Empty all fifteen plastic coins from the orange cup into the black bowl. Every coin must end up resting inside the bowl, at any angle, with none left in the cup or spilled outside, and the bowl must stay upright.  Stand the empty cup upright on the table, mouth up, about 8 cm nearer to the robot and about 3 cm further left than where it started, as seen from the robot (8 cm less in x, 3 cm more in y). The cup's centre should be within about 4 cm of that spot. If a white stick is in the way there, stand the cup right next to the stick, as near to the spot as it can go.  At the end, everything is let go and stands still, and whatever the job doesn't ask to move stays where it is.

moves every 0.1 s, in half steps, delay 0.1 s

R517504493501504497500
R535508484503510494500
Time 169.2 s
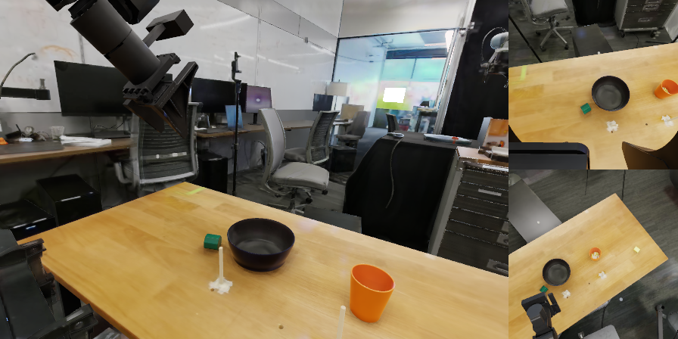C516 R465519366551567554575497433074

R584524465507524484500
R625544447508536479500
R649566438508542474500
R659572443508544470500
R666580458508544467500
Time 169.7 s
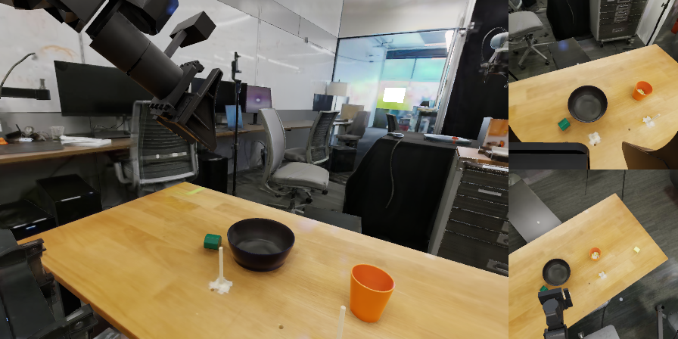C516 R484523357567558546559496419074

R667586464508546467500
R665592468510548466500
R660592468513550462500
R651600476516552460500
R643606478519554461500
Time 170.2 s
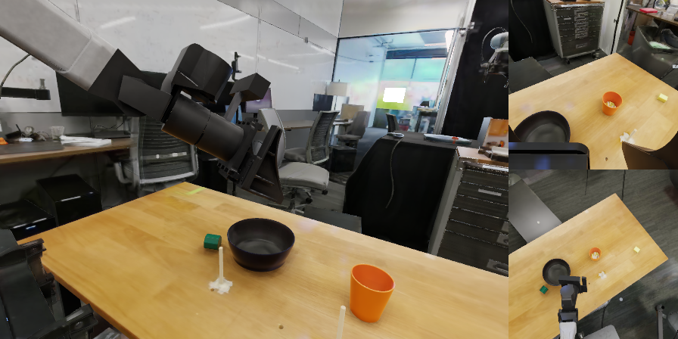C516 R514542351586543526533490406074

R631614486519556461500
R623614488521556460500
R617606498520552458500
R611596507521546457500
R588584504517532467500
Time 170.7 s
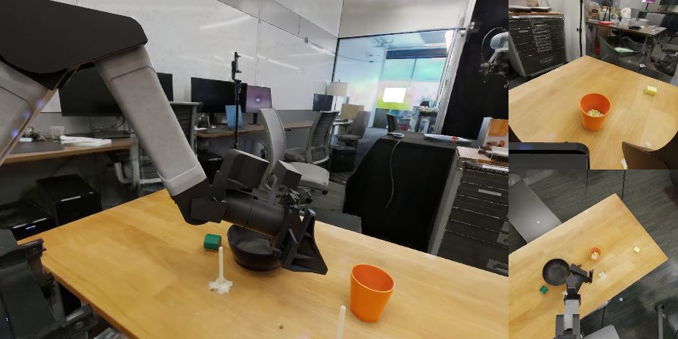C516 R538572350596527500502491400074

R563578505513520478500
R537558499509510488500
R523546496508508493500
R508536493505506497500
R500534493
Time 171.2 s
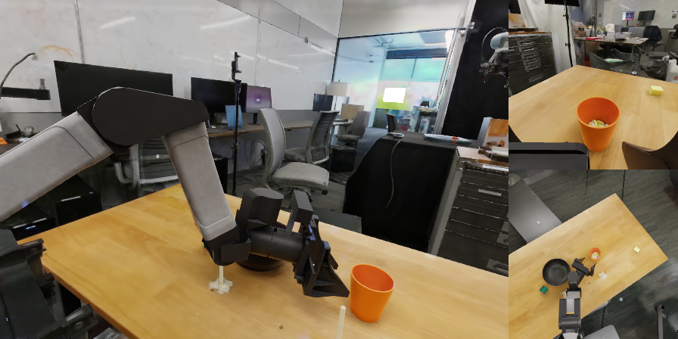C516 R550583352599515493493498400074

R494536490
R491540489500504504500
R491542489499504505500
R490542487499504505500
R489540490498504508500
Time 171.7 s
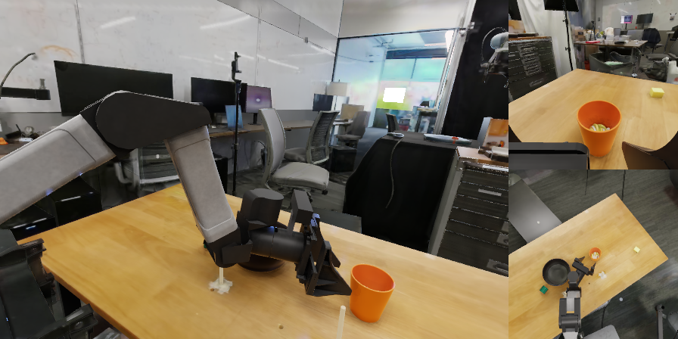C516 R550583352599513492492499400074

R493524492
R497508495
R498504497
R498504497
R499504498
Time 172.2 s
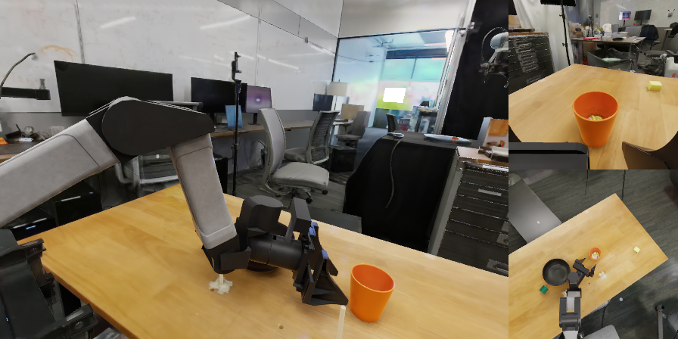C516 R549587351598515491491499400074

R499504498
R499504498
R499504498
R497504499
hold
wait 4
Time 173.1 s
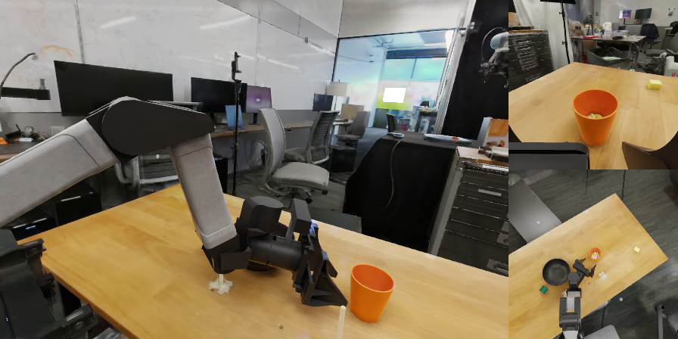C516 R549587351598516491491499400074

hold
R506504499
R515508498
R528518497
R542528496
R546540496
R545544497
R547542500498494504500
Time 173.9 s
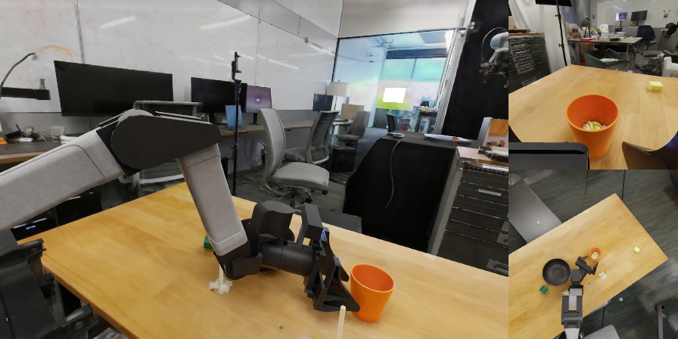C516 R556589350598514488488500401074

R550534506498492504500
R540526509497492502500
R527520507498492504500
R512520509498492504500
R505520509496492505500
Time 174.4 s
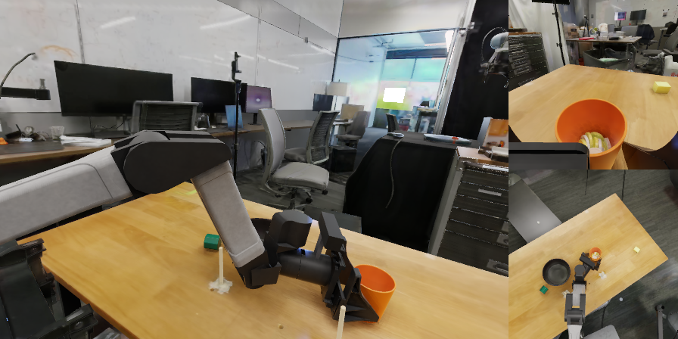C516 R564592349598514488487500401074

R502518508497494502500
R502518508497494502500
R502516508497494502500
R502514508497494502500
R501512506497494502500
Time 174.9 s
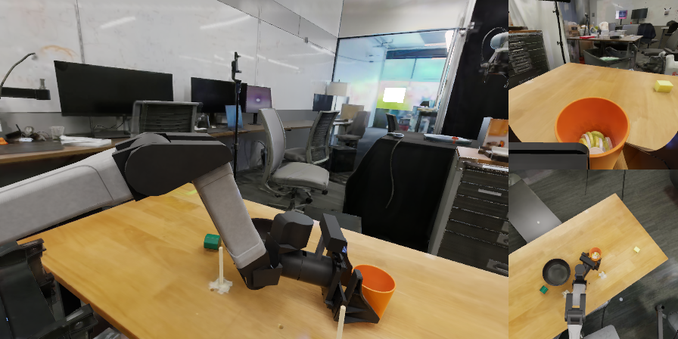C516 R564593349598515488488500401074

R500506504
R501502502498498501473
R501498502500498500473
R502498499500500500485
R502498499499500498487
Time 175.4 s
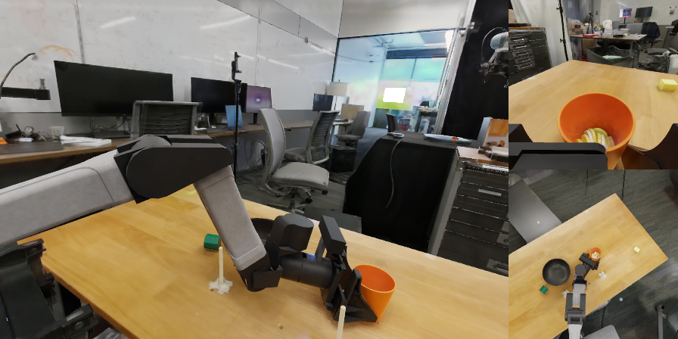C516 R564595350598516491491499400061

R502498499500500500487
R502498499500500500487
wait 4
R499486498
R499474498
R499440498
R499406498
R497372502
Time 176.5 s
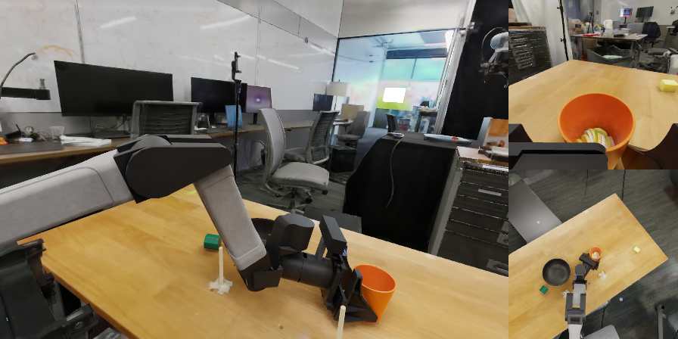C516 R563595349598519491491497400061

R500342507503500494490
R485334525505500488490
R463346540506500487490
R454390541504500491490
R453428542504502495490
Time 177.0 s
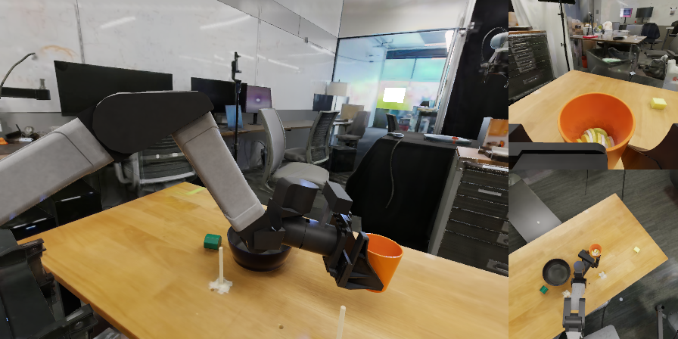C516 R562575350598517491491498400061

R464456530
R477466511
R488458500504506495490
R493450500507506491490
R494446501507506491490
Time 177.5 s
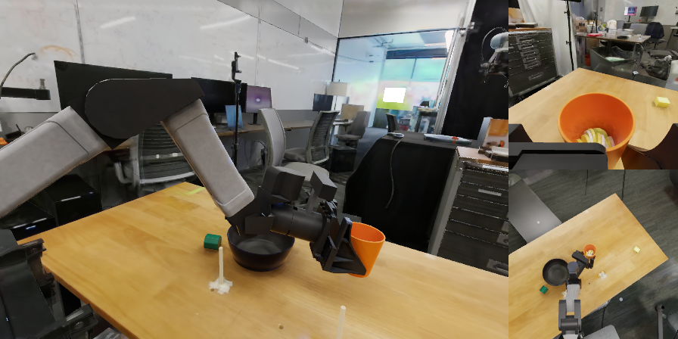C516 R557575356598520493494495400061

R494446501506506490490
R497448499507504491490
R501454502508502490490
R501470506507500491490
R500490504
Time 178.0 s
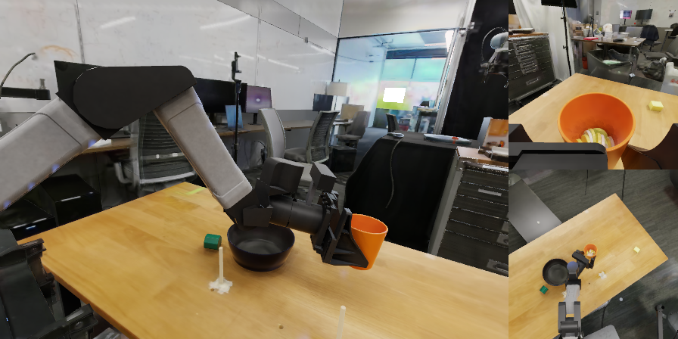C516 R557567355598516490490498400061

R499504505
R499506505
R501504506
R500504504
R499506503
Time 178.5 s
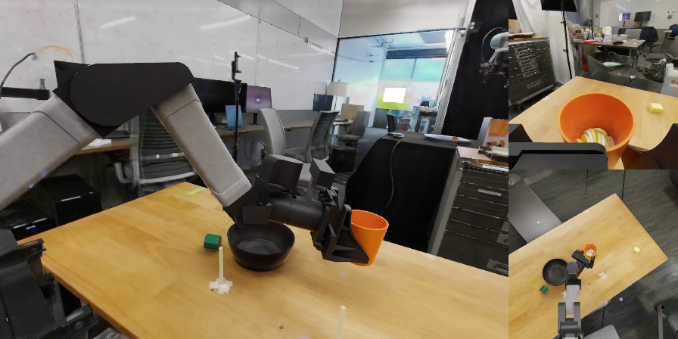C516 R557567355598515490490499400061

R499508503
R498510501
R498512501
R499512498
R499512498
R499512498
R500512500
R499512498
R500512500
R499512498
R491508501490498506490
R483504503481496507490
R449496504454490513490
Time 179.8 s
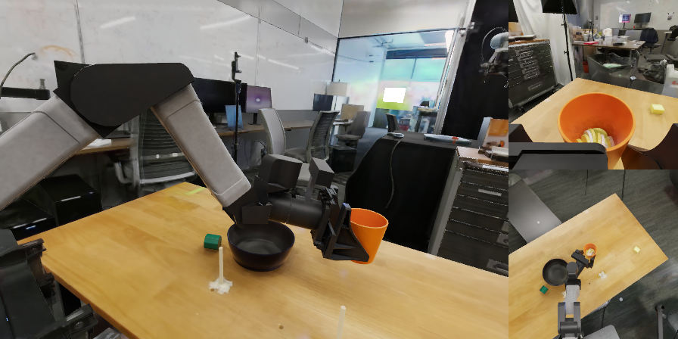C516 R557567355598515491491499400061

R417484509431484520490
R386462512413480521490
R376426515408478517490
R374408511408478513490
R374414503405480512490
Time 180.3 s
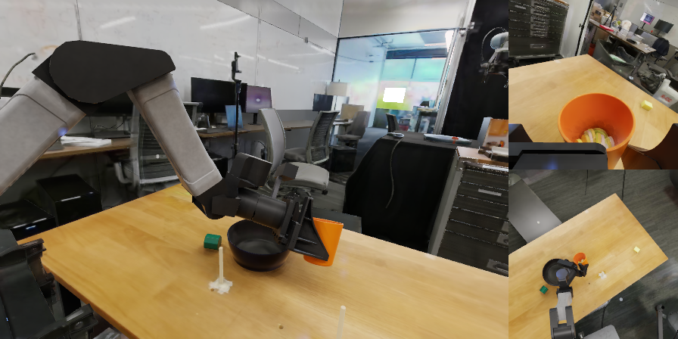C516 R537571359596527496508458410061

R379438492401482517490
R384458485396482520490
R408468482395484523490
R429470482398486521490
R461468481405488519490
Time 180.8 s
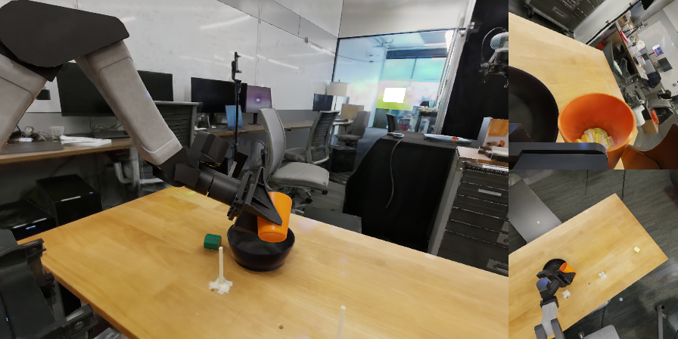C516 R514565365594534497528420447061

R486460485412488517490
R508458493420488515490
R514464501424488512490
R511482507423486515490
R506496510419486520490
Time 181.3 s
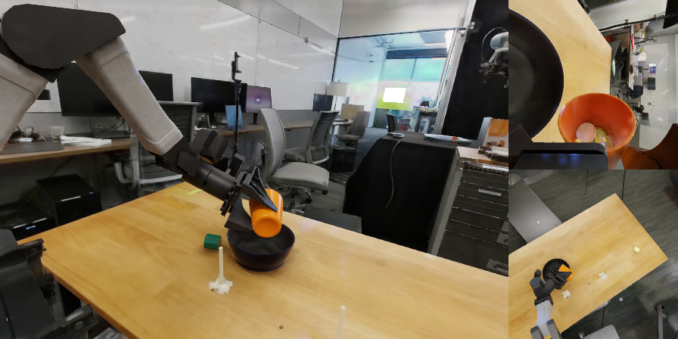C516 R513561366591539489538408492061

R504496514419484520490
R507486517421484519490
R509476520422486518490
R510472524422486518490
R508470525422486518490
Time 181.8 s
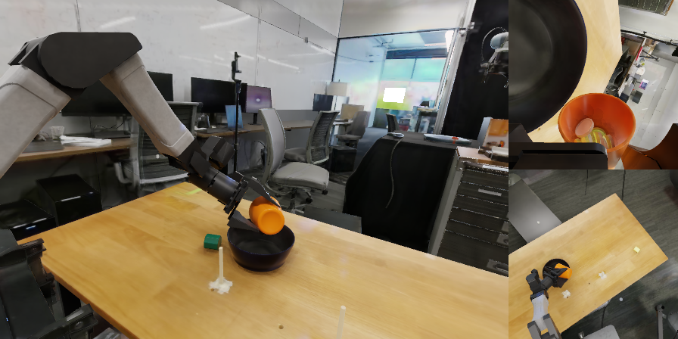C516 R515562372589543483546416528061

R504472523421486519490
R503476524419484520490
R503478524419484520490
R501484525419484520490
R499488526419486520490
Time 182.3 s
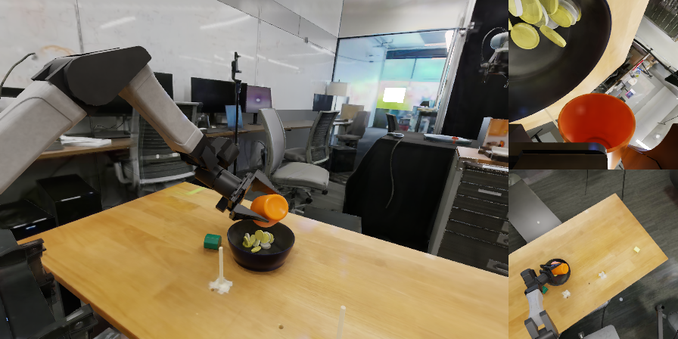C516 R517559379587543476548437561061

R498494524418486518490
R498496524418484518490
R496496516430488516490
R497492511443490513490
R499486505459494510490
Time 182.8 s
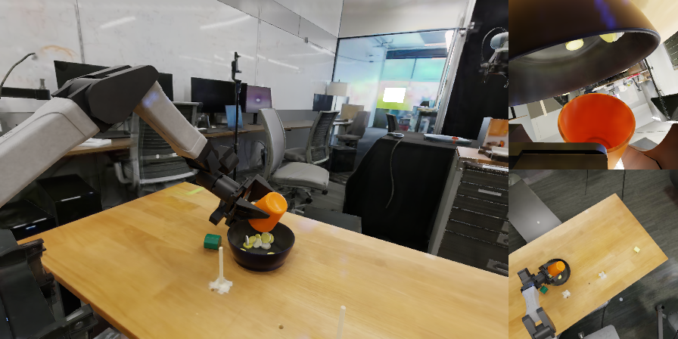C516 R517562385586540468545471585061

R500482500471498506490
R500482500479500503490
R500484500483500503490
R499488498485500502490
R499490498485500502490
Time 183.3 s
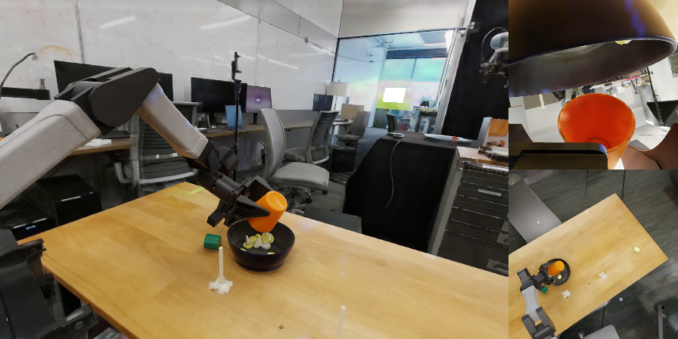C516 R517561386586539466544477587061

R499490498488500503490
R500494500491500501490
hold
hold
hold
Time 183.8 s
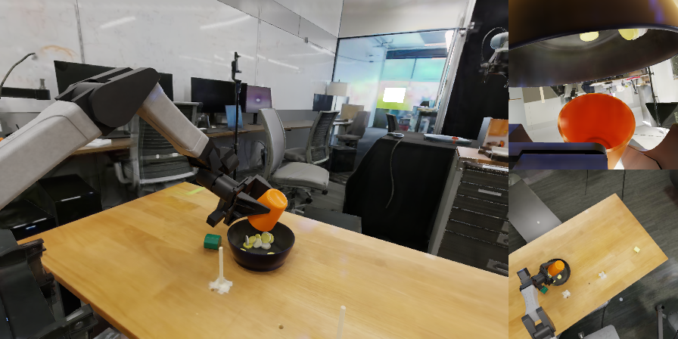C516 R517560385585538464544484588061

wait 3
R502494496512502497490
R504490495523504496490
R512480481552512490490
R521470469580518483490
R530462457605524477490
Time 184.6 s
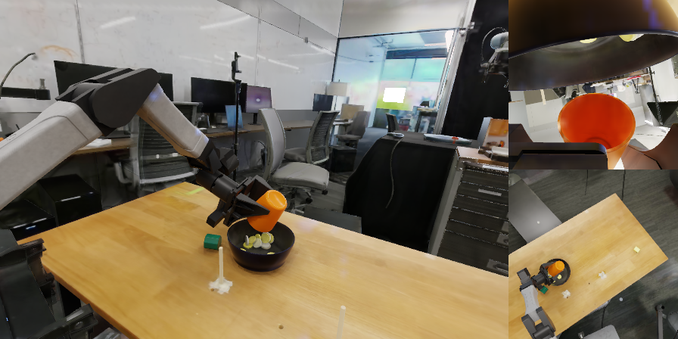C516 R517561385585539465546478586061

R540448446619528474490
R552440442628530469490
R554444445633530466490
R550458452633526466490
R549472457631524467490
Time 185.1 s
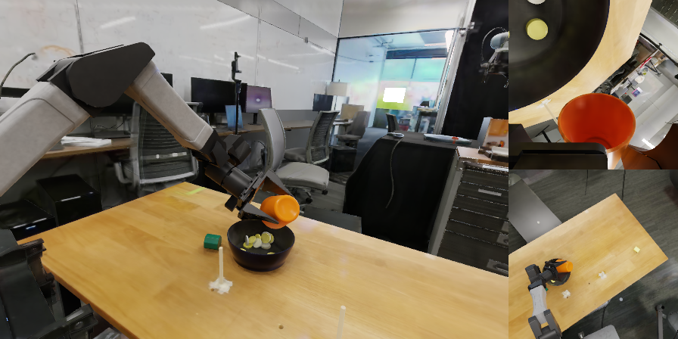C516 R523557372585546474552431550061

R548480460631524467490
R551480461631524467490
R550478463632524464490
R551476468633524461490
R549476476632524459490
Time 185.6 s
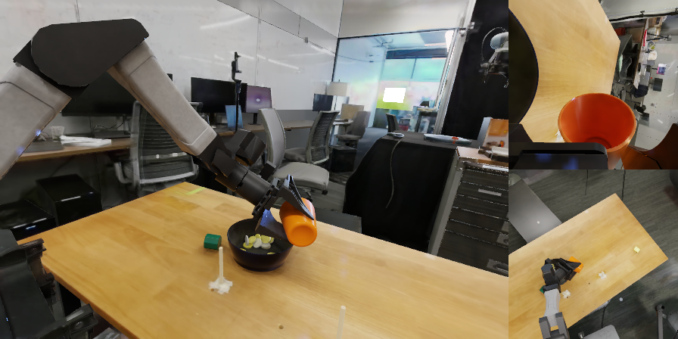C516 R530562359588546486544411487061

R549476480632522459490
R545476485631522458490
R543474486632522457490
R542478489631522455490
R542484492631522455490
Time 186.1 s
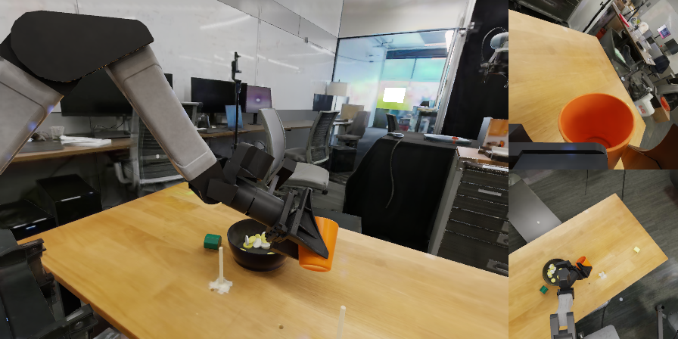C516 R535569349593537494521434428061

R540512493623520457490
R534550491613518463490
R522578494584510474490
R511582498561504481490
R509550507543498482490
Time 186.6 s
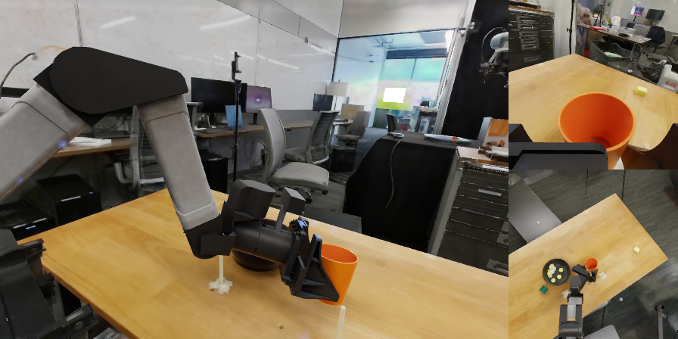C516 R541583343597524494498483402061

R513518511533496481490
R519492512527496479490
R525482511523496480490
R524484509519496482490
R518490508516496484490
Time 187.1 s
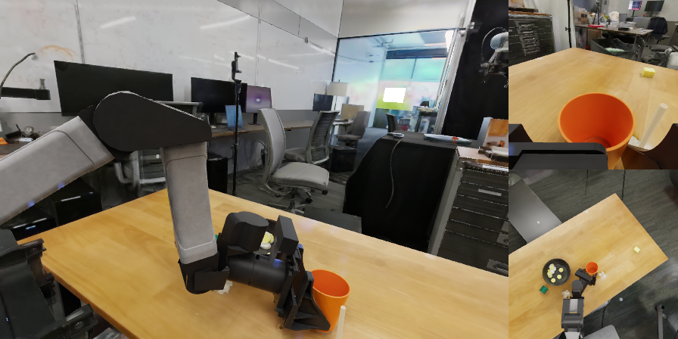C516 R540594344597522495497492400061

R514492504513496487490
R510496501513496490490
R507494500510496494490
R505494501510496494490
R504494500510496497490
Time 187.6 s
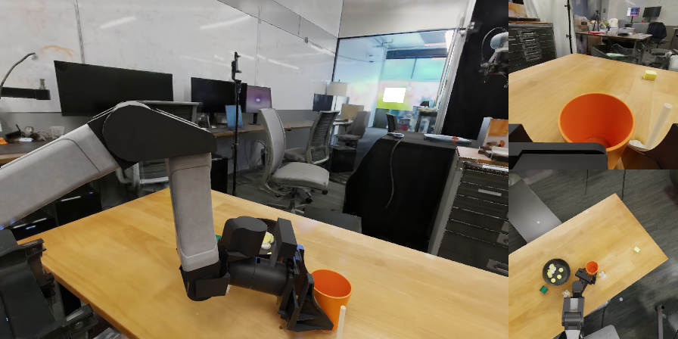C516 R541595344598518496497495400061

R504494500510496497490
R504494500510496497490
R504494500510496497490
R504494500507498496490
R503494501505498497490
R501494502
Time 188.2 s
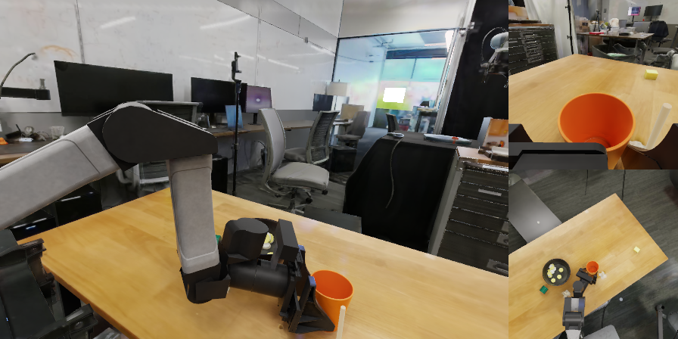C516 R542595344598518497498498400061

R501494502
R500494500
hold
hold
hold
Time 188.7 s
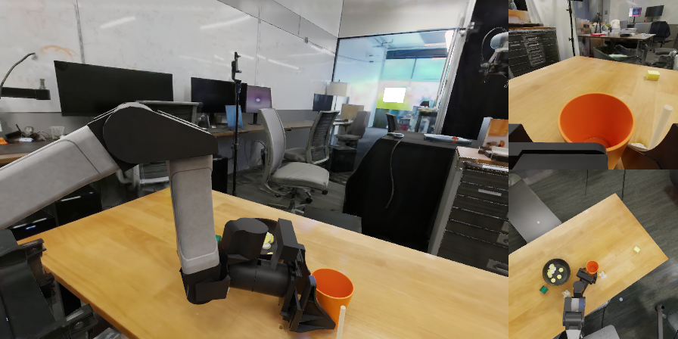C516 R542594345599516498499499400061

hold
R499500498500500500514
R499500498500502500513
R499500498500500500512
hold
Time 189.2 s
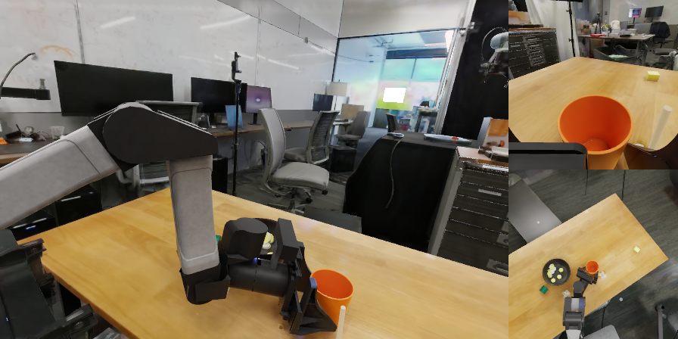C516 R542594344599516498499500400074

R497504499
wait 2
R493500500
R488496500
R475488501
R467472503
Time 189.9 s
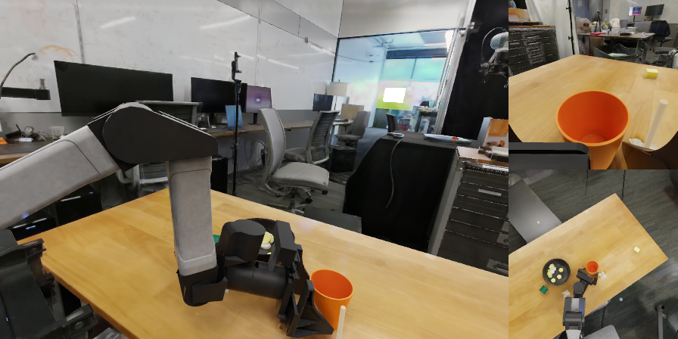C516 R540596343598518498499498400074

R454448509501500506500
R449420512504502514500
R453402519504502523500
R458398520504502530500
R468428512501502530500
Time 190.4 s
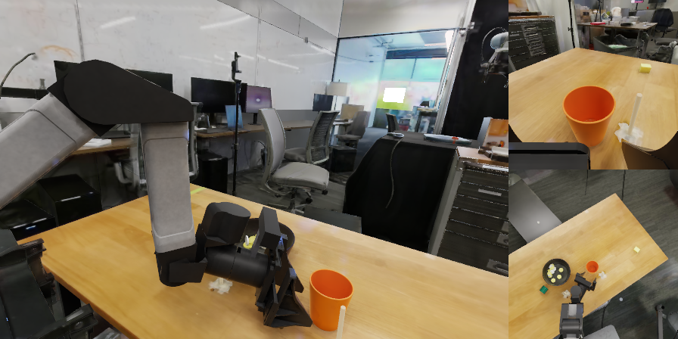C516 R531584343596526499499501400074

R466468501496502533500
R466512497492500530500
R467532496490500527500
R477520500492500518500
R484504505497498511500
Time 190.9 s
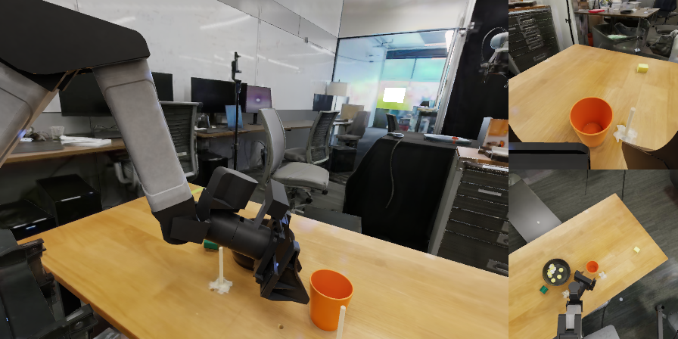C516 R528579343593536498497500400074

R490496506497498506500
R493492509
R496488509
R499484510
R501486506
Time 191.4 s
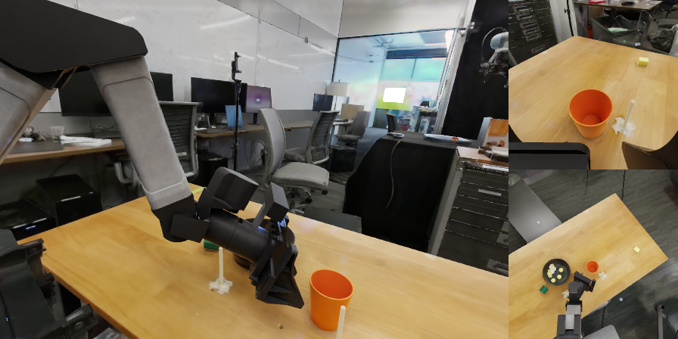C516 R526581343591540498498498400074

R504492502
R503498501
hold
hold
hold
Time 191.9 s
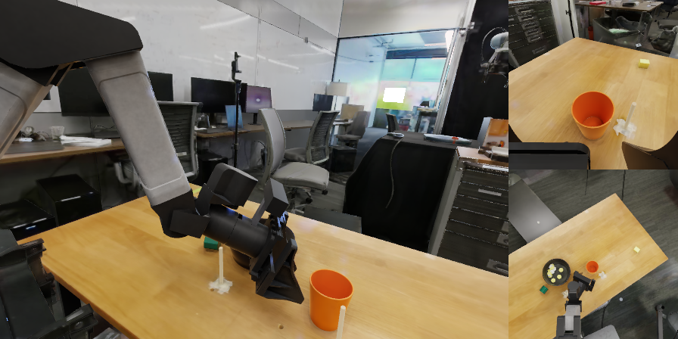C516 R526580344592540498499498400074

hold
hold
hold
hold
hold
